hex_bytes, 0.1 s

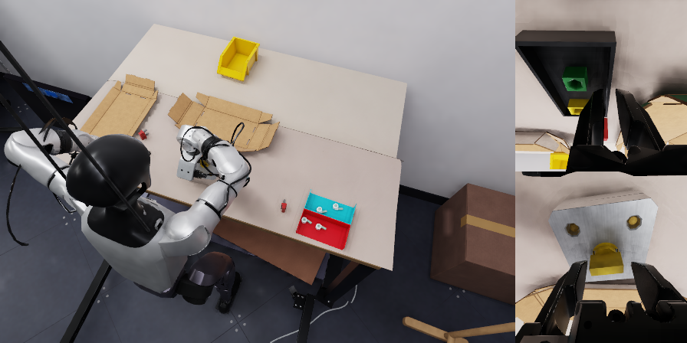R -176 871 554, 8 97 24, -94 -1 33, 48. L -447 918 589, 15 93 33, -93 2 36, 13. Camera 937, 0 86 50, 100 0 0

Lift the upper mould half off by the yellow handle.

8008008008008008008F5800800800800800800D52
